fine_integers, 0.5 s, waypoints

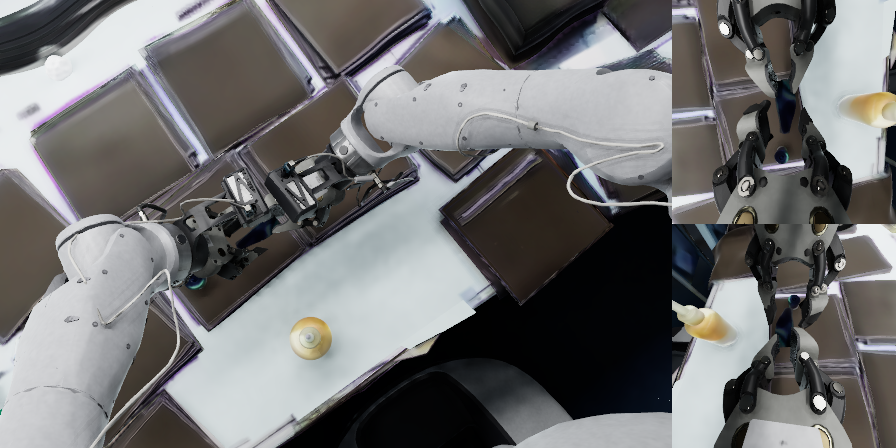R 483 33 126, -2 89 -45, 100 2 0, 15. L 485 71 123, -6 -60 -80, -100 9 1, 36. Camera 281 63 963, 17 -12 -98, -57 -82 0
48277,3350,12611,-15240,-15540,-9346,1451,48463,7112,12340,17556,-19161,5781,3605

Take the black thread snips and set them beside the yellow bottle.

45689,-278,12048,-15268,-15534,-9299,0,48506,11575,12600,17963,-18868,5896,3654
